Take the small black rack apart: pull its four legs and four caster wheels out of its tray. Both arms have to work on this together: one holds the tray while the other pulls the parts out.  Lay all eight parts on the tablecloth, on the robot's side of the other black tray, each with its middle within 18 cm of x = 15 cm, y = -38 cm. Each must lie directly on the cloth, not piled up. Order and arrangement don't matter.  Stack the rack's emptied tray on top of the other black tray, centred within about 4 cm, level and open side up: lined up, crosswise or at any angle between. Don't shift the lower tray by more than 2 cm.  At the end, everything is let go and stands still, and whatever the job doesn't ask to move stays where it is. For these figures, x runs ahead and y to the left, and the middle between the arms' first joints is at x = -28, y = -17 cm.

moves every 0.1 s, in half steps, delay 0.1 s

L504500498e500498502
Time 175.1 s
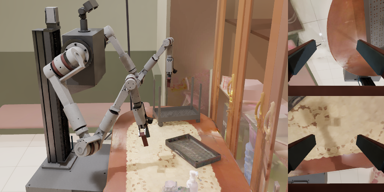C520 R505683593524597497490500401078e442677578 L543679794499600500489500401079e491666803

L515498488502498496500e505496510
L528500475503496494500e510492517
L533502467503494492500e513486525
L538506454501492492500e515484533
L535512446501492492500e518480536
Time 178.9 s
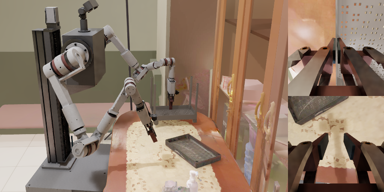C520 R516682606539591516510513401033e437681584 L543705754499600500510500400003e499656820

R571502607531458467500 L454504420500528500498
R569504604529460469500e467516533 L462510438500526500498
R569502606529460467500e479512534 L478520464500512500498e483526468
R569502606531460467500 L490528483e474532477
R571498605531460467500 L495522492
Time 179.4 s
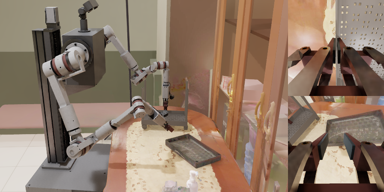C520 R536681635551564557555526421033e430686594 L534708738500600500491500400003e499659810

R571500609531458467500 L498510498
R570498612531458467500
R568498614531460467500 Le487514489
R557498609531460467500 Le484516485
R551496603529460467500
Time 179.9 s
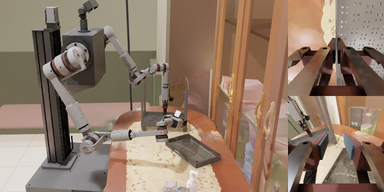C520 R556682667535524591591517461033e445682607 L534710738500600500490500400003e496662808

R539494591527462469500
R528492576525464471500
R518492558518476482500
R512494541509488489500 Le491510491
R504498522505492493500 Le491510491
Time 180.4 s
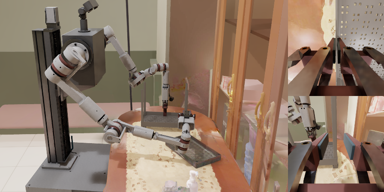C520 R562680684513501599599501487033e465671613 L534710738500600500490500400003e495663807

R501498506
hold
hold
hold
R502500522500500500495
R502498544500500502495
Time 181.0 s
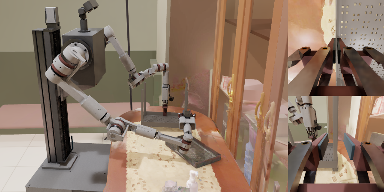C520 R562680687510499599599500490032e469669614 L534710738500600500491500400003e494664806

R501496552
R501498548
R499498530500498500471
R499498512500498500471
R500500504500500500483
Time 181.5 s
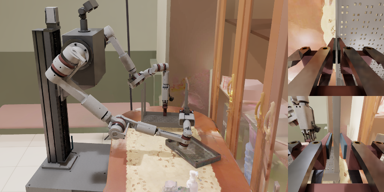C520 R563680697510499600600501490015e469668619 L534710738500600500491500400003e494664806

R500500502500500500488
R500500500500500500488
R500500500500500500488
R500480502
R500460500
R500452500
R500446502
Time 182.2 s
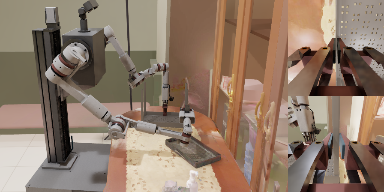C520 R563675697509500600600501491013e469669620 L534710738499600500491500400003e494664806

R500472500
R500492500
hold
hold
R496502480492500501490
R494504460484500502490
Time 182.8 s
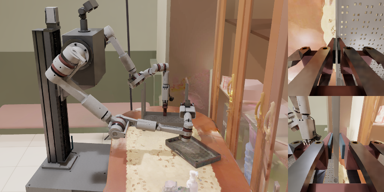C520 R563669697509501600600500491013e468669619 L534710738499600500491500400003e494664806

R485512431468500501490
R475518410454500503490
R463526393448502503490
R452534384446502503490
R446536383444500502490
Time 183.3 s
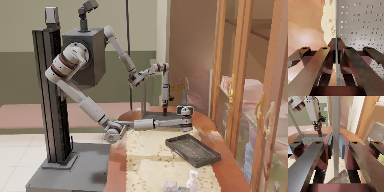C520 R555674676508537593600501491013e466671605 L534710738499600500491500400003e494664806

R444540379442500504490
R442540381444500504490
R442540385446500503490
R442540385444500504490
R440540381442500504490
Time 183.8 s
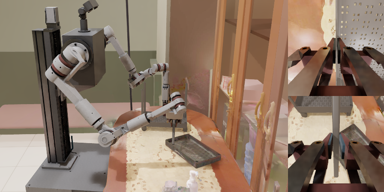C520 R539686644505579561600501490013e462669586 L534710738499600500491500400003e494664806

R445548389446500503490
R447558393446500505490
R457578416446500505490
R474590442450500503490
R483582470468500503490
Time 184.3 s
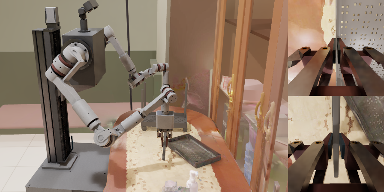C520 R526702617502599513599500490013e458668574 L534710738499600500491500400003e494664806

R491572491482500502490
R494552497490500501490
R496534500
R498520500500500502515
R498508500500500502515
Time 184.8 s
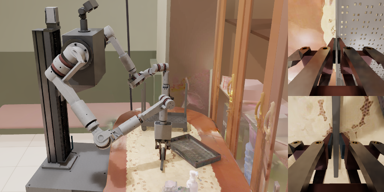C520 R524717615501600500599499489013e455670574 L534710738499600500491500400003e494664806

R500502500500498500512
hold
hold
hold
R500480500502500500500
R500460500
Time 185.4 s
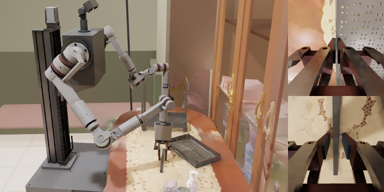C520 R524717615500600500599500490025e455670574 L534710738499600500491500400003e494664806

R499430512516500496507
R494408523532500495507
R487408546546502495505
R477412573556502494500
R466438600558502494500
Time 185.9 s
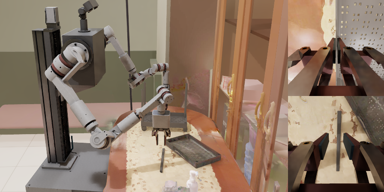C520 R521697623503596528600500490031e453671574 L534710738499600500491500400003e494664806

R458464619558500494500
R451476628560500496500
R451480628560500496500
R451484628560500496500
R451484628560500496500
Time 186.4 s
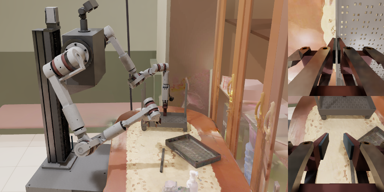C520 R510687655508566575599499490031e434683588 L534710738499600500491500400003e494664806

R450484622560500496500
R452484617560500496500
R460488601558500498500
R466488584554500499500
R476492561538500498500
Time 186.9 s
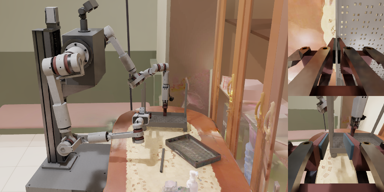C520 R499682685510516598599499490031e408690612 L534710738499600500491500400003e494664806

R482494544524500500500
R492498521512500501500
R499500506
hold
hold
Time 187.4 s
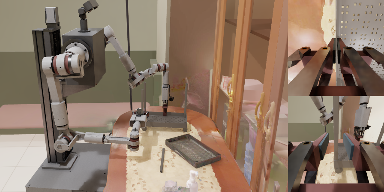C520 R496681693510500599599500490031e402690622 L534710738499600500491500400003e494664806

hold
R502498522500500500496
R504498544
R503496548
R503496546
R501498528500498500471
R501498514500498500471
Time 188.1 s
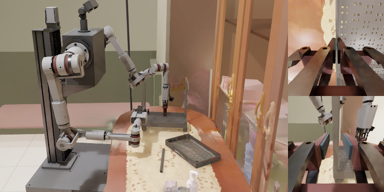C520 R497680703510500599599500490022e403689627 L534710738499600500491500400003e494664806

R502500504500500500484
R500500500500500500488
R498500500500500500488
R500500500500500500488
R500480500
R500460500
R500452502
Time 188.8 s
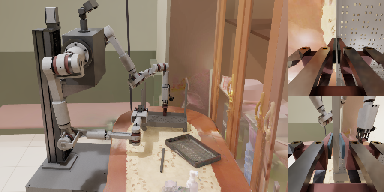C520 R497678704510501600600501490013e404689627 L534710737499600500491500400003e494664806

R500444502
R500470500
R502492500
hold
hold
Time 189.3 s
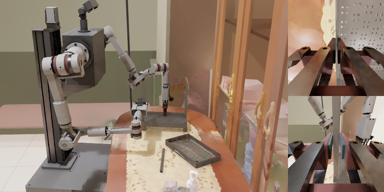C520 R497670704510500600600500490013e406689627 L534710738499600500491500400003e494664805

hold
R498502480492500501490
R498502462486500501490
R503510429468500501490
R507518407454500503490
R519526388448502501490
R524532377446500503490
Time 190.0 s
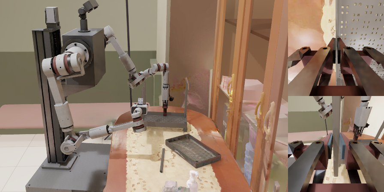C520 R498673688508527596600501491013e414689613 L534710738499600500491500400003e494664805

R531534372444500504490
R534538374444500504490
R536538374444500502490
R536538374444502504490
R534536376444500504490
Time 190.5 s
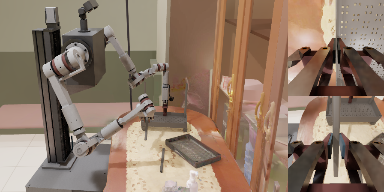C520 R505684654506572569600501491013e436683588 L534710738499600500491500400003e494664805

R534536376444500504490
R536546380444500504490
R532558382444500504490
R521574413448500503490
R514588440452500505490
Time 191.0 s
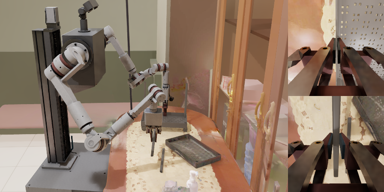C520 R513698622503597522599499490013e449672573 L534710738499600500491500400003e494664805

R507580467468500503490
R501570488480498502490
R500550496492500501490
R498534502
R498520500500500502514
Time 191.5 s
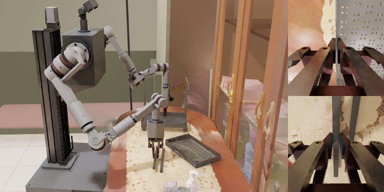C520 R515716616501600501599499489013e449672572 L534710738499600500491500400003e494664805

R498508500498500502514
R500502500500500500512
hold
hold
hold
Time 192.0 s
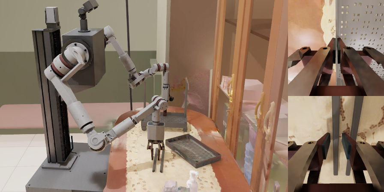C520 R515718616500600500599500489025e449672572 L534710738499600500491500400003e494664805

R500482500
R500464502
R505436510508500499507
R510414515514500497507
R524408542524500496505
R535412567532500497500
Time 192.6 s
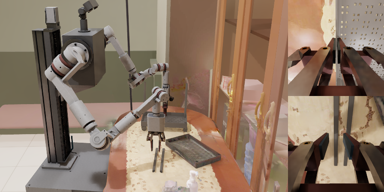C520 R516703619501600508599500490030e454670574 L534710738499600500491500400003e494664805

R545436590536500494500
R553460607536500494500
R554474613538500496500
R554482615538500498500
R552484617538500498500
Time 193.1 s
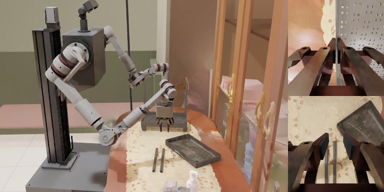C520 R529689645505591541599499490031e462670586 L534710738499600500491500400003e494664805

R552484621538500496500
R552486617538500496500
R552484619538500498500
R550486616536500498500
R552484617538498496500
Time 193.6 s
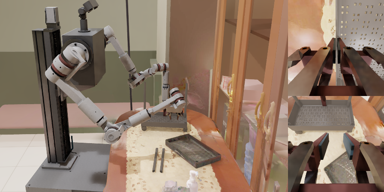C520 R544685677508570571599499489031e465672603 L534710738499600500491500400003e494664805

R552484615538500496500
R550486616538500498500
R548486614540500498500
R545486604538500498500
R539486589532500499500
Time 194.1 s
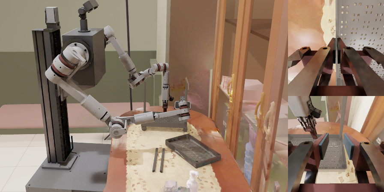C520 R560681710510536593599499489031e467669622 L534710738499600500491500400003e494664805

R532488575528498499500
R521490552520498498500
R516492541512500501500
R510496521
R503498506
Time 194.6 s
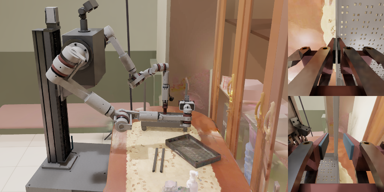C520 R566679722510521597599500490031e471665631 L534710738499600500491500400003e494664805

hold
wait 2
R502504520500500500496
R502508542
R501508548
R501508546500498500500
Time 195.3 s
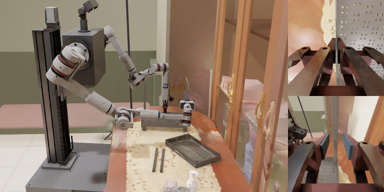C520 R567679728510520597599501490028e473663633 L534710738499600500491500400003e494664805

R501504528500498500472
R501500514500498500472
R500500504500500500484
R500500500500500500488
R500500500500500500488
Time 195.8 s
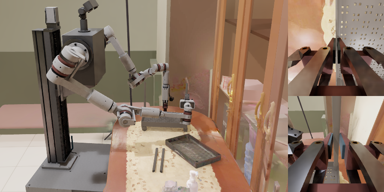C520 R567680733509521597600501491013e474660636 L534710738500600500491500400003e494664805

R502500500500500500488
R500500500
R500480500
R500462500
R500452502
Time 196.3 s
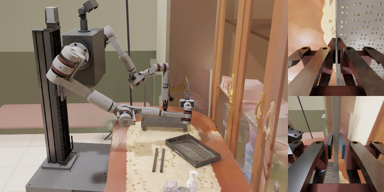C520 R567678733509521597600501491013e474660636 L534709738500600500491500400003e494664805

R500446502
R500470500
R500494500
hold
hold
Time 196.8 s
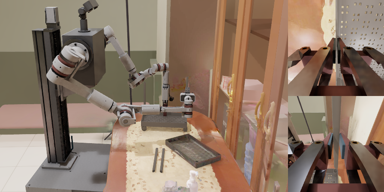C520 R567670733509520597600500491013e474660636 L534710738500600500491500400003e494664805

R498500480496500500490
R496500460492500501490
R495502430482500500490
R493504408474500501490
R486506385466502501490
R479510371460502502490
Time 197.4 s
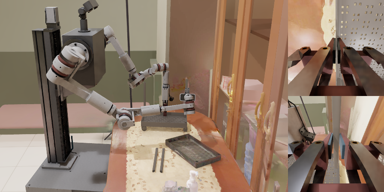C520 R564671717508536593600501491012e475662627 L534710738500600500491500400003e494664805

R469514370458500502490e510502417
R461516371458500502490e506500417
R450524378458500502490
R444526383458502502490
R436528388458502502490
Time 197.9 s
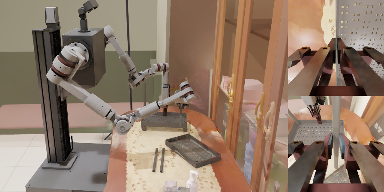C520 R552675684506569572600501491012e475664608 L534710738500600500491500400003e494664805

R431530392458500502490
R429532395458500502490
R427532393458500504490
R427532393460500504490
R427532391458500502490
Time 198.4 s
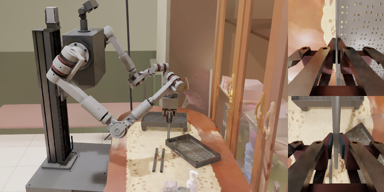C520 R533684655503592539600501491012e471665593 L534710738500600500491500400003e494664805

R427532395458500502490
R427530395460500504490
R429540399460500504490
R434552402458500502490
R446574423464500504490
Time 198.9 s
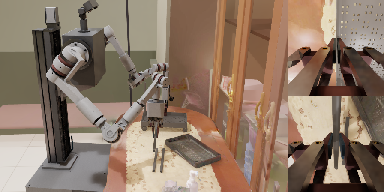C520 R513694626500600500600500490013e464666580 L534710738500600500491500400003e494664805

R463588449472500503490
R475582472480500502490
R487572489488500503490
R495552494
R498534498
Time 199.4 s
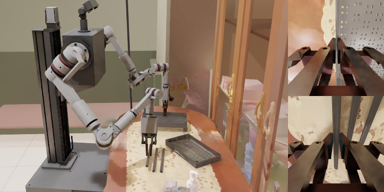C520 R506714617498598480600500490013e455670574 L534710738500600500491500400003e494664805

R498518500500500500514
R498510498500500500514
R500504498500500500512
hold
hold
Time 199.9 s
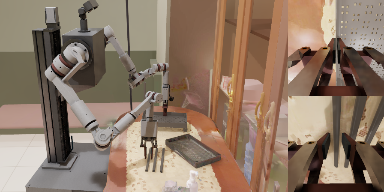C520 R506717616498598480599500490025e453671574 L534710738500600500491500400003e494664805

hold
R500480500
R498460502
R501430514514500499507
R502408524524500498507
R503406554538500494505
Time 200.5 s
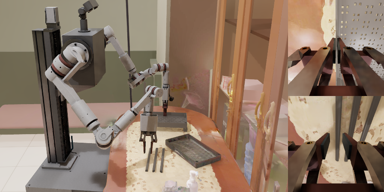C520 R505707618498599486600501490028e455670575 L534710738500600500491500400003e494664805

R501416586548500493500
R495442611552502495500
R495468629554502495500
R490480638556500494500
R489488634554500495500
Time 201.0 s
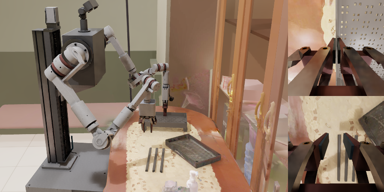C520 R505690645504595531599499490031e452675584 L534710738500600500491500400003e494664805

R488488636554500497500
R488488638554500497500
R488490636554500497500
R485490632554500497500
R485488634554500497500
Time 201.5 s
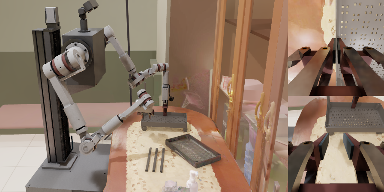C520 R503686682509566574599498490031e432686601 L534710738500600500491500400003e494664805

R485488634554498497500
R487488632554498499500
R488490622552500499500
R489490606550500499500
R491490587546500499500
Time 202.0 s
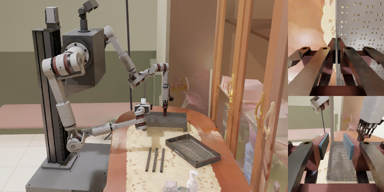C520 R501682716510521597599498490031e412690622 L534710738500600500491500400003e494664805

R495492567532500499500
R497494547518500500500
R498496524508500501500
R499498506
hold
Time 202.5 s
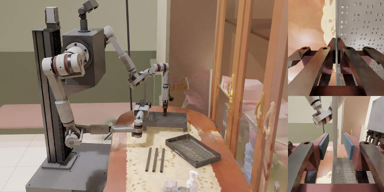C520 R500681729510500599599500490031e407688634 L534710738500600500491500400003e494664805

hold
R500500522
R502500544
R501498550
R501498548e516500502
R501498528500498500469e517504486
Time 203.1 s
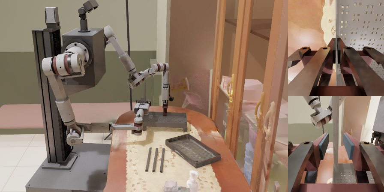C520 R501680737511500599599500489031e407687638 L534710738499600500491500400003e494664805

R495500513500496500469
R500500504500500500480
R500500500500500500488
R500500500500500500488
R502500500500500500488
hold
R500482500
R500462500
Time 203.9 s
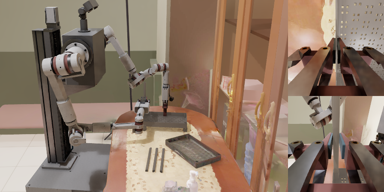C520 R501680740510500600600501490013e409688637 L534710738499600500491500400003e494664805

R500452500
R500446500e516504480
R500468500e512506479
R498496500
hold
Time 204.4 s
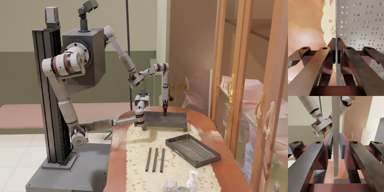C520 R501669740509499600600500491013e412688634 L534709738500600500491500400003e494664805

hold
R498500480494500501490 L500498500500502500514
R496500460490500501490 L500496500500502500508
R495502428478500500490 L500486500500500500511
R492504402468500501490 L500476500500500500505
R494506382462502502490 L504460498500502498521
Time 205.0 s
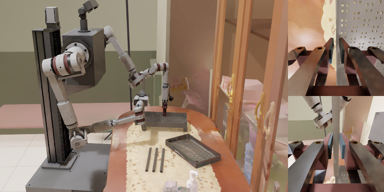C520 R499670729509512599600502491013e414689625 L534708738499600500490500401013e495664805

R493512370456502502490 L504446496500502498518
R497516366454500501490 L517452488498524500511
R498520363454500501490 L528462479498548500500
R502524363454500503490 L545478471500564500500e543452484
R504528363454500503490 L558492460500574500500e544448475
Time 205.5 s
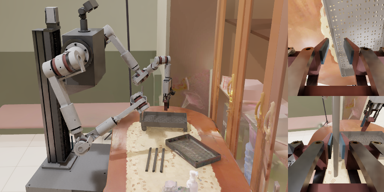C520 R496675695507551585600502491013e427688601 L538697734499600499464499407032e502656802

R507530369456502500490 L570502453502574500500
R505534369454500503490 L579504448502576498500
R505534369454500503490 L573502450500576498500
R507534369456502502490 L566500455500574500500e523456445
R505534369456500502490 L555500462502574500500e514468444
